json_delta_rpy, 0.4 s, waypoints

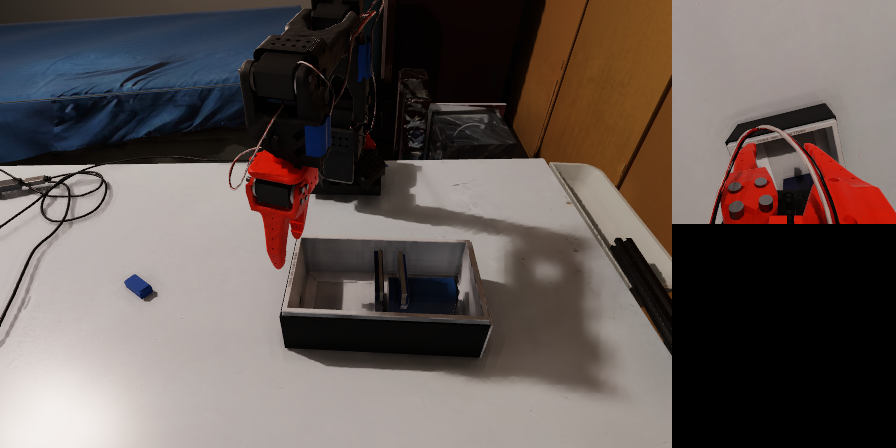R 211 -45 90, 1 -2 -100, -97 26 -2, 36. Camera 503 28 362, -76 -7 -65, -7 100 -3

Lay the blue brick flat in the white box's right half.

{"arm": {"position": {"x": -5.3, "y": -102.0, "z": -26.7}, "rotation": {"roll": 0.3, "pitch": 0.8, "yaw": -10.9}, "grip": 0.31}}
